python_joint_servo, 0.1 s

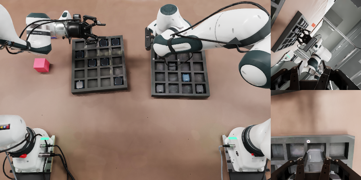R joints 43 31 -4 -110 3 140 -51, 484 -132 58, -1 -1 -100, 100 -2 -1, 45. L joints 8 26 -20 -123 -90 101 17, 502 162 250, -6 -100 0, 64 -4 77, 57. Camera -91 3 1028, 34 1 -94, 0 -100 -1
right.servo_j([0.750, 0.540, -0.072, -1.913, 0.046, 2.446, -0.894])
right.gripper.move(0.045)
left.servo_j([0.134, 0.462, -0.348, -2.141, -1.568, 1.758, 0.303])
left.gripper.move(0.057)

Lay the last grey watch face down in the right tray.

right.servo_j([0.744, 0.567, -0.069, -1.888, 0.052, 2.453, -0.900])
right.gripper.move(0.005)
